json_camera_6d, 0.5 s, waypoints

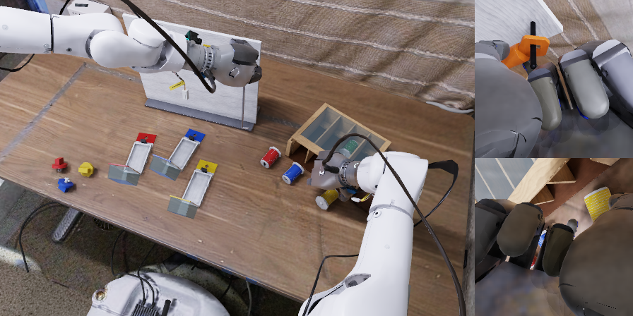R 243 80 957, 33 39 86, 69 52 -50, 47, tips -17 -138 238, -15 -191 237, 4 -138 136, 28 -137 128, 37 -151 114. L 18 -226 901, 20 -52 83, 98 16 -13, 18, tips -51 154 219, -50 180 220, -24 140 125, -1 144 121, 16 150 113. Camera 901, 0 -55 -84
{"right": {"position": [0.243, 0.080, 0.957], "rotation": [0.639, -0.763, 0.095, 0.693, 0.518, -0.501], "gripper": 0.047, "thumb": [-0.017, -0.138, 0.238], "index": [-0.015, -0.191, 0.237], "middle": [0.004, -0.138, 0.136], "ring": [0.028, -0.137, 0.128], "little": [0.037, -0.151, 0.114]}, "left": {"position": [0.018, -0.226, 0.901], "rotation": [0.067, -0.840, -0.538, 0.978, 0.162, -0.132], "gripper": 0.018, "thumb": [-0.051, 0.154, 0.219], "index": [-0.050, 0.180, 0.220], "middle": [-0.024, 0.140, 0.125], "ring": [-0.001, 0.144, 0.121], "little": [0.016, 0.150, 0.113]}}

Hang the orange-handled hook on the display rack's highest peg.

{"right": {"position": [0.242, 0.079, 0.957], "rotation": [0.639, -0.763, 0.095, 0.693, 0.518, -0.501], "gripper": 0.050, "thumb": [-0.017, -0.138, 0.238], "index": [-0.014, -0.190, 0.237], "middle": [0.004, -0.138, 0.136], "ring": [0.028, -0.137, 0.128], "little": [0.037, -0.151, 0.114]}, "left": {"position": [0.019, -0.227, 0.905], "rotation": [0.066, -0.842, -0.535, 0.978, 0.160, -0.131], "gripper": 0.032, "thumb": [-0.051, 0.154, 0.219], "index": [-0.050, 0.180, 0.220], "middle": [-0.024, 0.140, 0.125], "ring": [-0.001, 0.144, 0.121], "little": [0.016, 0.150, 0.113]}}
